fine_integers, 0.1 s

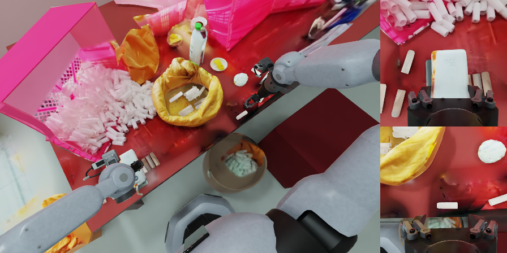R 356 -511 153, 17 0 -98, -1 -100 0, 84. L 443 88 87, 33 -4 -94, -10 -100 1, 72. Camera 173 -32 907, 31 -23 -92, -59 -81 0
35638,-51148,15310,-31292,195,-2731,8450,44283,8784,8684,30698,-1493,5312,7163

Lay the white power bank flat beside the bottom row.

35635,-51175,15312,-31291,195,-2717,8504,44405,8665,8869,30694,-1533,5394,5814
